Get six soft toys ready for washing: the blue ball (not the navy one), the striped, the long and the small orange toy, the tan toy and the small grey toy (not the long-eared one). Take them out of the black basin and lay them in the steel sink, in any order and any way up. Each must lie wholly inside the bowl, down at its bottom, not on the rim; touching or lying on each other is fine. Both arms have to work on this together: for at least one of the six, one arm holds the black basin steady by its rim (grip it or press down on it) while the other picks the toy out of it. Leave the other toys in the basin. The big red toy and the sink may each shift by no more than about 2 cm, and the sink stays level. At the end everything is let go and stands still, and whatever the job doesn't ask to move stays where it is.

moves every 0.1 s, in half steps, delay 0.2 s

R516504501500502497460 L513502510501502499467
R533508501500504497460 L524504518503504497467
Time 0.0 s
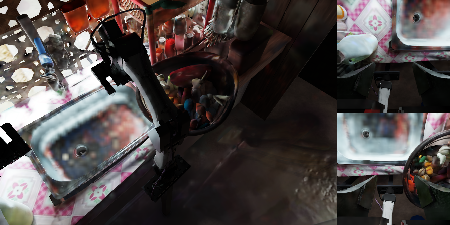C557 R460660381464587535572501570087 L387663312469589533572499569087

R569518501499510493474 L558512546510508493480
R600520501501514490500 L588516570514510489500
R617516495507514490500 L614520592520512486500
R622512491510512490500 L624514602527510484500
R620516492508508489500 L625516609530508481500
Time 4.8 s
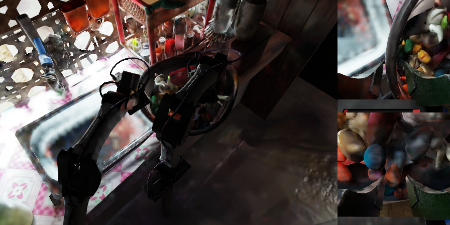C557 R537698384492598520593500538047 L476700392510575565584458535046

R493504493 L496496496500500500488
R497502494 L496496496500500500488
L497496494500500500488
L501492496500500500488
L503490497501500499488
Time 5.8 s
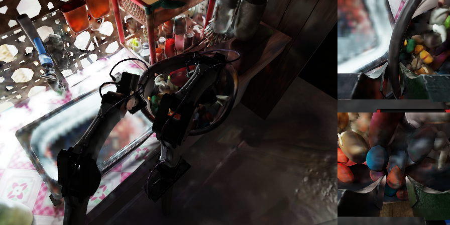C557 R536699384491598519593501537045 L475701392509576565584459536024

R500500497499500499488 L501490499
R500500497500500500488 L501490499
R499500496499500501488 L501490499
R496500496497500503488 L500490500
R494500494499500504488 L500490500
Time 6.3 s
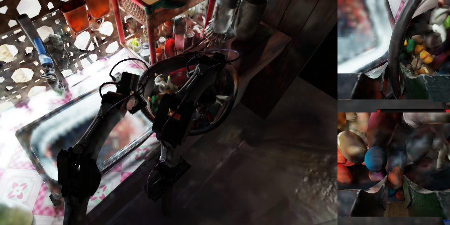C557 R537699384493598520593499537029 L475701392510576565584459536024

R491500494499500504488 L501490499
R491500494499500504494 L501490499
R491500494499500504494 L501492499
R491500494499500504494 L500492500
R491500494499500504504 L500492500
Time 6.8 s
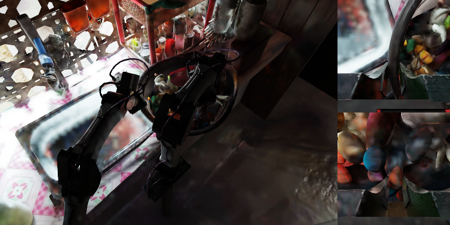C557 R537699384493598520593499537027 L475701392510576565584459536024

R491500494 L500492500
R491500494 L501492499
R491500494 L501492499
R491500494 L501492499
R493500496 L500492500
R494500497 L501492501
R494500497 L503492503
R496500499 L503492506
R496500499 L503494506
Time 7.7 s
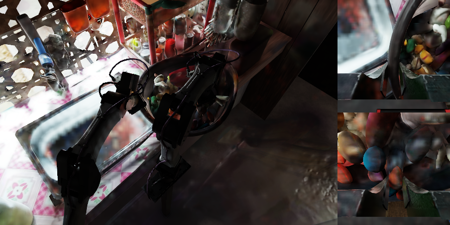C557 R537699384493598519593500537027 L474701391509576564584460536024

R496500499 L503494506
R496500499 L503494506
L501494504
L500494506
L501494504
L503494506
L503494506
L501494504
R497482500506500497500 L501494504
R499462501513500493500 L501494504
R500416503530500484500 L501494504
R503374506545500471500 L504494504
R502362513551500466500 L506496503
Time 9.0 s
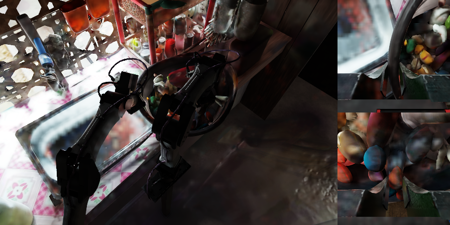C557 R535697382490597520593502537027 L473701391509576564584460536024

R512372528551502460500 L506496503
R519408538538504464500 L506496503
R524436541528506469500 L504496504
R529446542525508469500 L506496503501498499535
R530446544527508467500 L506496503501498499535
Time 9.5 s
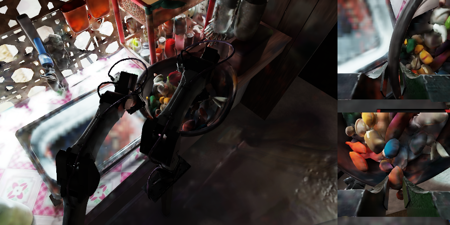C557 R526682378493593536592492538027 L473701391509576564584460536024

R530446541528510466500 L504502501500498500524
R531448539525510466500 L494536494490498504500
R533454538524512467500 L494532489490500504500
R533458538521512467500 L494514480492500503500
R530460538522512469500 L481478456494500503500
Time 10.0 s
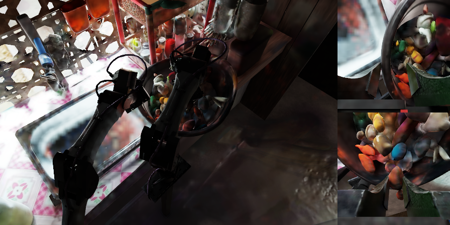C557 R520680379492592538591491540027 L474694392511572569583455533059

R527462538522512469500 L470444431497500503500
R527464538522512469500 L430430397493494507500
R527466538522512469500 L396442378483490511500
R523468539522514472500 L359488364469484520500
R517466539522516474500 L332532357455480526500
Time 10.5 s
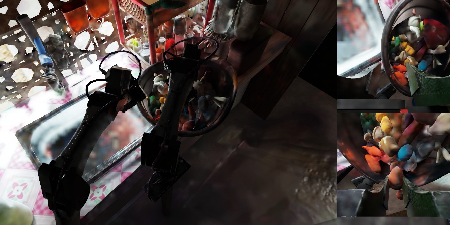C557 R515679378494593537591490540027 L470675382512565575582450530059

R479468538521518484500 L319560350446480529500
R444468537520522491500 L323562343442482530500
R403470536518526504500 L329552337444484529500
R379470538518534513500 L333544333444486529500
R366476542520540517500 L335542329442486527500
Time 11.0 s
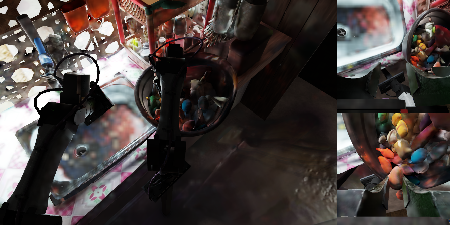C557 R499680376489594532591497542027 L440665359496572569579460547059

R355482551521544521500 L339544327439486525500
R348496561521546524500 L343544326438488523500
R339510569524548527500 L349540326437490519500
R332530579527546529500 L363534334439492516500
R324546585530544532500 L380524345444496512500
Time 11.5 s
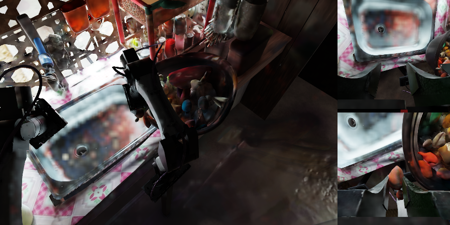C557 R466684367478595521594515531027 L402661331473580553572480566059

R323562589533542532500 L418524375452502506500
R317570592536540535500 L450526400458506500500
R323584592537536536500 L484534431462510496500
R324592593538532538500 L501536450467510493500
R332604593538528535500 L508538460470508490500
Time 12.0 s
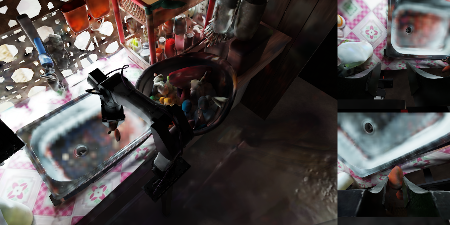C557 R442703363475596516596522518027 L386658317464583542569494572059

R334610592540526534500 L508538463472506489500
R345618589541522532500 L507536465473504490500
R351624586541520532500 L505536466474504489500
R366628587540516528500 L507534470476502490500
R378630587537514522500 L505530477480502492500
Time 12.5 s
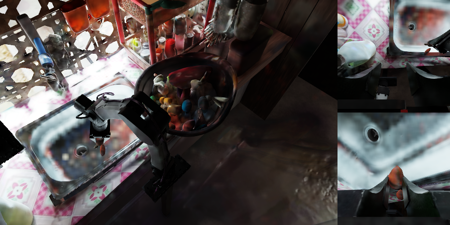C557 R425735361475596515597523510027 L387659314465585540571497570059

R397606590534514517500 L506526486484500493500
R413582588534512514500 L501520493489500494500
R413544594535510515500 L501514496493498496500
R412524595538508518500 L500508497
R420514590538506518500 L499504499
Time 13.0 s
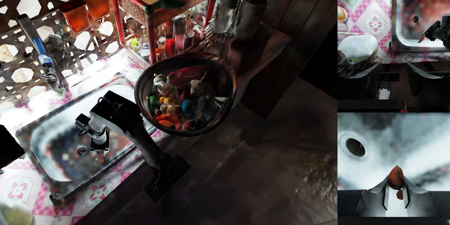C557 R420761360482598510598517506027 L387662312469589533572500569059

R431514584538506515500
R437506581537506514520
R436500580538506515520
R434492581537506517514
R437492578537506517500
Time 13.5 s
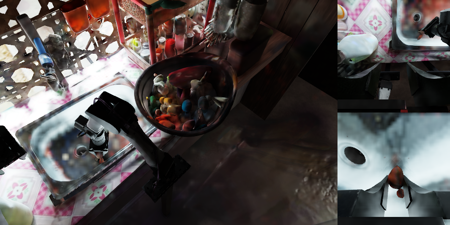C557 R418765362482598511598517506045 L387662311469589532572500569059

R438494580537506517500
R440494578537506517500
R444492574535506515500
R454490561531506514500
R465492550526504511500
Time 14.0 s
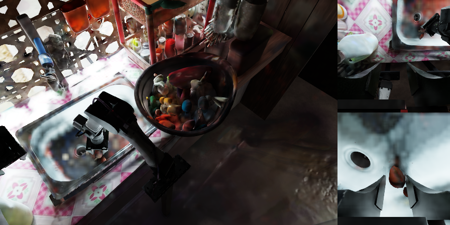C557 R415765366480597516598519507046 L387663311469589532572500569059

R476494536520504508500
R483496526513502507500
R489498514507502504500
R493498507
hold
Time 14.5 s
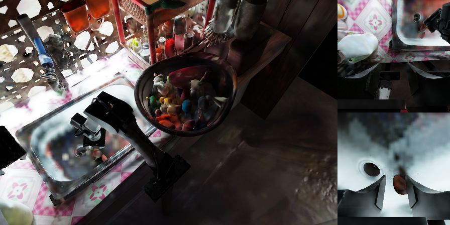C557 R411764372476593527597523507046 L387663311469589532572500569059

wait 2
R500482497
R501462496
R514414497501500501500
R523364500503498503500
R535318507507498507500
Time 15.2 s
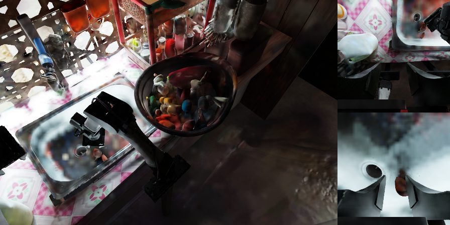C557 R411763372477593527597522507046 L387663311469589532572500570059

R554304508507498507500
R578318504506496500500
R598338501504496493500
R609348498501496490500
R612344501503496491500
